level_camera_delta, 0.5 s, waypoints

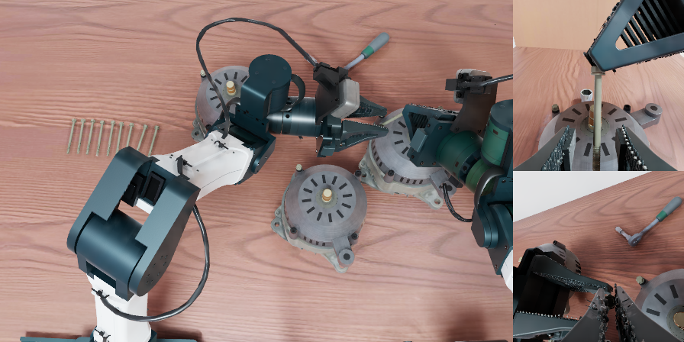R 172 686 339, -43 44 79, 84 51 17, 8. L 132 728 347, 99 11 -5, -5 -3 -100, 25. Camera 921, -6 93 35, 100 7 0

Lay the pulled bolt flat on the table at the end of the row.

R500500500500500500495 L507500500501500500475
